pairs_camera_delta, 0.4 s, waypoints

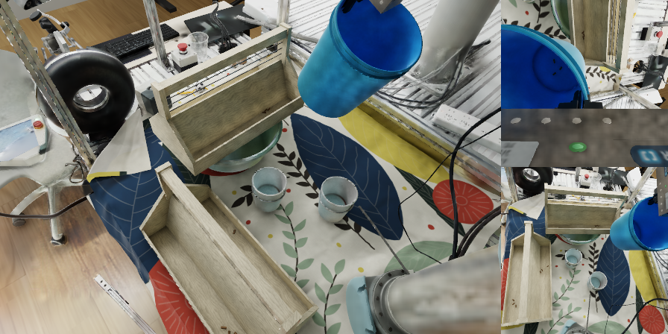R 183 -313 604, -19 31 93, -58 -80 14, 3. Camera 705, 1 -61 -79

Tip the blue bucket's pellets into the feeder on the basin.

position x=-70 y=-67 z=-58 rotation rx=+13.4 ry=-5.5 rz=+5.2 grip=-3
